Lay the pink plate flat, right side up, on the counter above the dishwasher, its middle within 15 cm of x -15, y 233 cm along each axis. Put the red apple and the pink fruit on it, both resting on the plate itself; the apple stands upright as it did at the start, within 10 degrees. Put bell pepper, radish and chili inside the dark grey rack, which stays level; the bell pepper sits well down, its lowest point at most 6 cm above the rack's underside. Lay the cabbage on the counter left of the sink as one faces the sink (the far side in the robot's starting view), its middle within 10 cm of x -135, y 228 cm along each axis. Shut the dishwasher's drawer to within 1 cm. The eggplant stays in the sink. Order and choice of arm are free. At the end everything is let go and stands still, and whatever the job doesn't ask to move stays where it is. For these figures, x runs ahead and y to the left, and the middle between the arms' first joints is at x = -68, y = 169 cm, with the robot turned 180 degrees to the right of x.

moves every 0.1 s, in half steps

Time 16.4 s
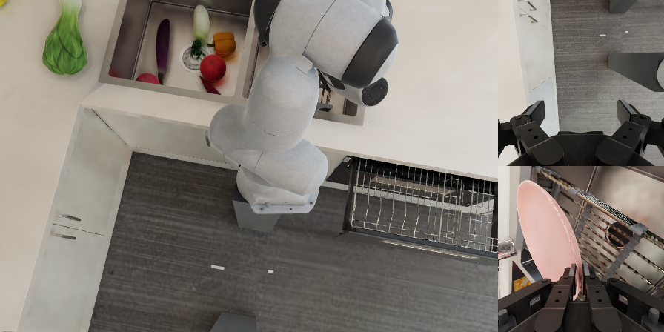C578 R552813394474578557520562424008e532658336 L410745203500600502598500481085e526659180

R531494488501502502493
R571490468504506505493
R597488456506508505493
R619488445508508507493
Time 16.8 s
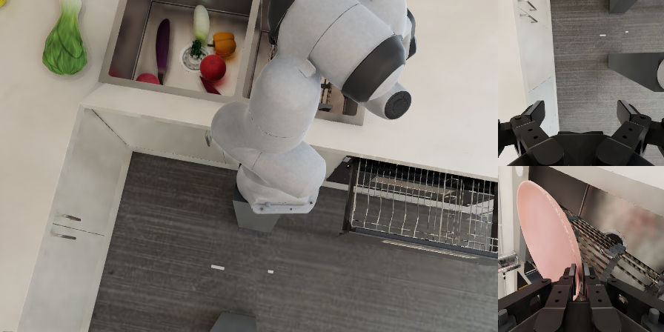C578 R568810387475576561515565425008e536658333 L410745203500600502598500481085e526659180

R620490447506508508493
R620494447504508509493
R621492449506508508493
R620494447506506508493
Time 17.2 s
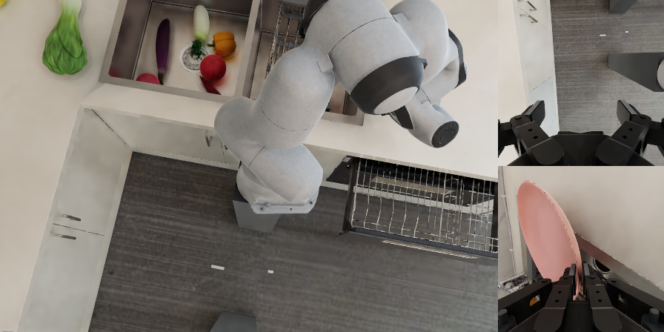C578 R593808375476572566507569428007e547662332 L410745203500600502598500481085e526659180

R621496446506506508493
R623496447507506510493
R623496447507508510493
R620492447506508508493
